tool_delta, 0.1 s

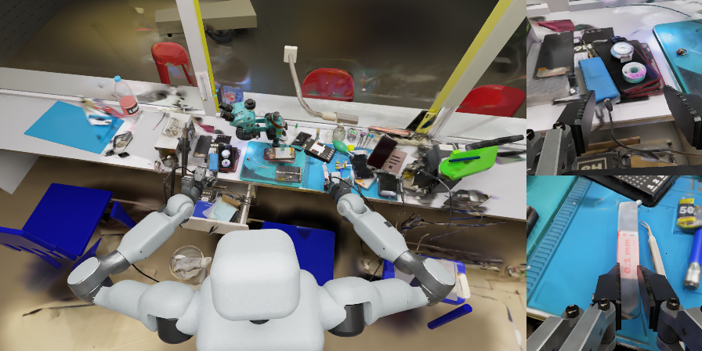R 290 1180 730, -7 64 77, 100 0 10, 18. L -260 1104 729, 21 50 84, 97 -1 -24, 56. Camera 1215, -1 84 54, 100 2 0

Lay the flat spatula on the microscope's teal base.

R510486496500500500488 L500500500500500500501
